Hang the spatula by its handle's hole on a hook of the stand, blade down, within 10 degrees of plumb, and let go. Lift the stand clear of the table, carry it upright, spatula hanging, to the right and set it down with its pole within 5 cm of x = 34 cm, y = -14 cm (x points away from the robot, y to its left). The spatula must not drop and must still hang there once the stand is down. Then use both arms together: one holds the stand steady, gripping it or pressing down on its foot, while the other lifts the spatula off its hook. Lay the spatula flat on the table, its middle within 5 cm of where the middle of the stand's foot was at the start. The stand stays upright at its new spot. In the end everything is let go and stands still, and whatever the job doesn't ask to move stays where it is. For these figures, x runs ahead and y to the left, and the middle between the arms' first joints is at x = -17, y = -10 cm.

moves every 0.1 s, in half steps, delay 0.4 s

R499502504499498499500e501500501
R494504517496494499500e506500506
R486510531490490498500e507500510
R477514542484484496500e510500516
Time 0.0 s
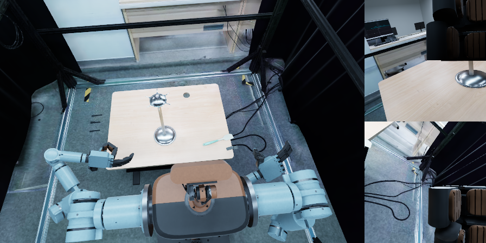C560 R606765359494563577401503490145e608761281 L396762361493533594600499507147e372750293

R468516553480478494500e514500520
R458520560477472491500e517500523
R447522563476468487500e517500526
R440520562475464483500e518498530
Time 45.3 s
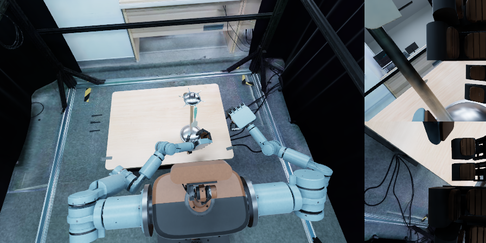C560 R565767410506597522513521403015e650734321 L512785396464498593590526535056e435746310

hold
hold
L500484497503500497500
L500470494504500496500
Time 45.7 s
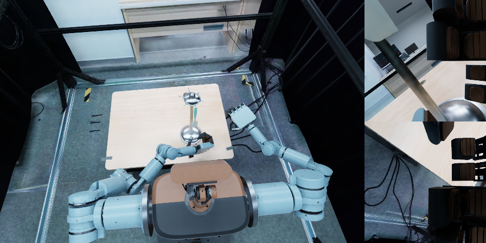C560 R565767410506597522513521403015e650734321 L513785392465498594590526535056e434748307

L500440492509502492500
L500414489510504487500
L499404487511504486500
L499398487513504485500
L500396486513504485496
L499398487514504486500
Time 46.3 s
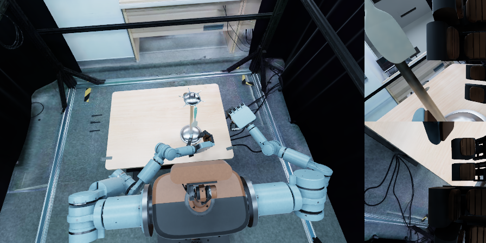C560 R565767410506597522513521403015e650734321 L513774390465495594592520535056e432749306

L497412500510504490500
L494424511506502492500
L491440523504500496496
L490450530
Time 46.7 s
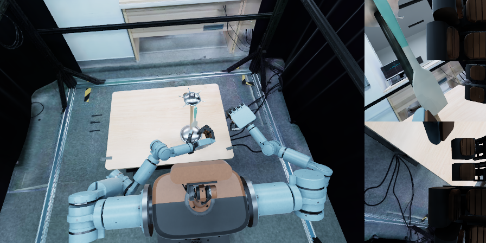C560 R565767410506597522513521403015e650734321 L513755387467491594594507533055e429750305

L493466524
L497478514
L499490507
hold
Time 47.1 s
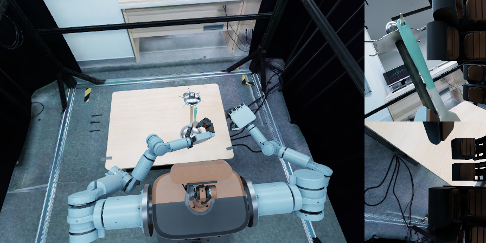C560 R565767410506597522513521403015e650734321 L512737390468488594595500532049e429747310

hold
hold
R496508501e494504503
R482528507499502501500e479516510
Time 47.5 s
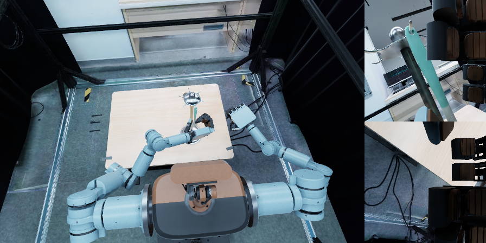C560 R565767410506597522513521403015e649735321 L511733393468488594595500532048e430745314

R463554511496504501500e457528517
R442576509493504501500e436538521
R425584506494502503500e419542523
R409586499496502501500e406542522
R397580492e394538517
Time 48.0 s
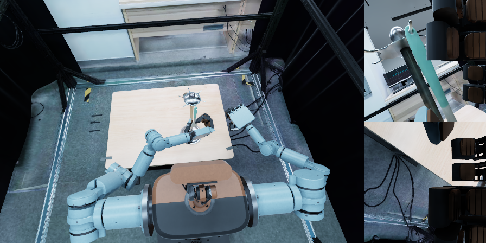C560 R563771412507598521511520403015e646737322 L511733393468488594595500532048e430745314

R388568483500498500500e390532510
R391552478503496497500e394524503
R398536476504496499500e402516498
R411520478506496500500e415508496
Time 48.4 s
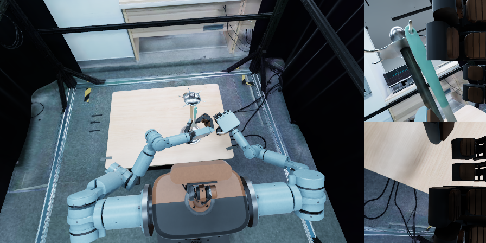C560 R546789413506598517508517402015e628745326 L511733393468488594595500532048e430745314

R434510481506496500500e436504495
R461504488e465502495
R486500497e487500498
hold
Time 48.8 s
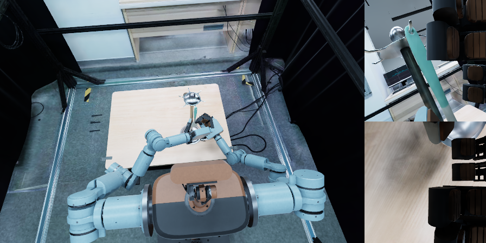C560 R527799409507598519510518402015e608750327 L511733393468488594595500532048e430745314

hold
hold
hold
R500502500
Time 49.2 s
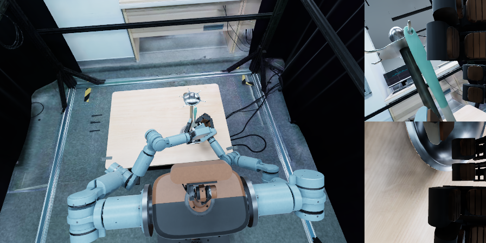C560 R517801406506597522512521403015e599750327 L511733393468488594595500532048e430745314

R500504500
R500506500
R500506500
hold
R500502500
R500504500
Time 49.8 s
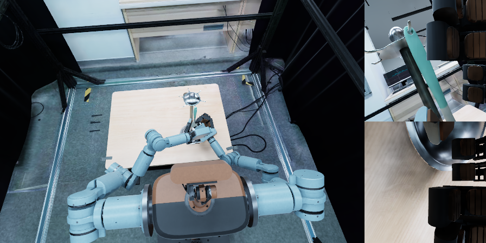C560 R517801407506597522512521403015e599750327 L511733393468488594595500532048e430745314

R500504500
R500506500
R500504500
R500502500
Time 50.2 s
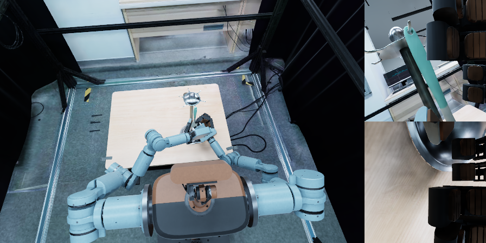C560 R517802407506597522512521403015e598750326 L511733393468488594595500532048e430745314

R500504500
R500506500
R500506500
R500500500
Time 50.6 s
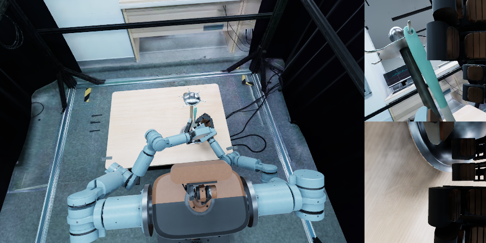C560 R517803407506597522512521403015e598750326 L511733393468488594595500532048e430745314

R500500500
hold
hold
R500504500
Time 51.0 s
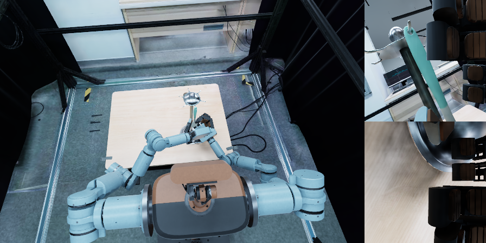C560 R517803407506597522512521403015e597750326 L511733393468488594595500532048e430745314

R500504500
R500504500
hold
hold
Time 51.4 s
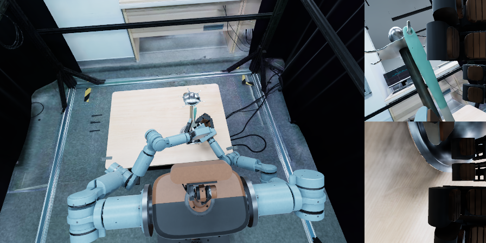C560 R517803407505597522512521403015e597750326 L511733393468488594595500532048e430745314

hold
hold
L497490506500496500490
L496482513500490497490
